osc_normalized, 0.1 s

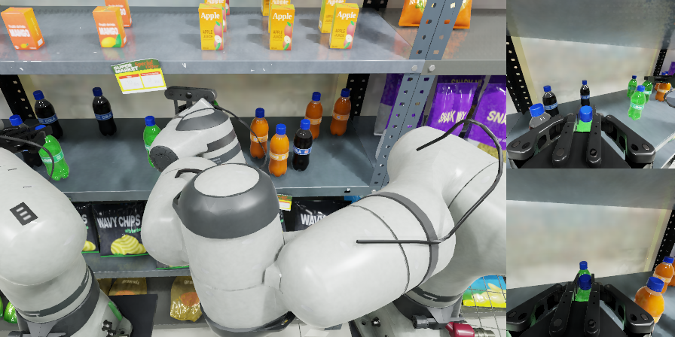R 578 93 169, 96 -20 -18, -20 -98 0, 26. L 462 507 167, 90 -41 -18, -41 -91 0, 26. Camera -328 13 690, 76 -5 -64, -5 -100 2

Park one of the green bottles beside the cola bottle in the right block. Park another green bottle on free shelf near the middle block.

[-0.053, -0.050, 0.025, 0.004, -0.003, -0.076, 1.00, 0.002, -0.072, 0.019, 0.003, 0.000, 0.024, 0.99]
